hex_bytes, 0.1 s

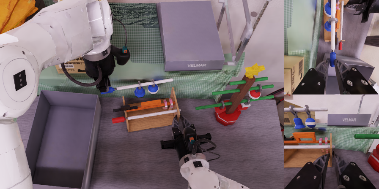R 114 920 364, -16 35 92, 99 0 17, 14. L -109 805 414, 5 98 -19, 18 -19 -97, 16. Camera 876, 0 90 44, 100 0 0

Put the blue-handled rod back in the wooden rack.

7FE7FA7FC80A7FD7FEFFF7FF7E487E800800800FFF
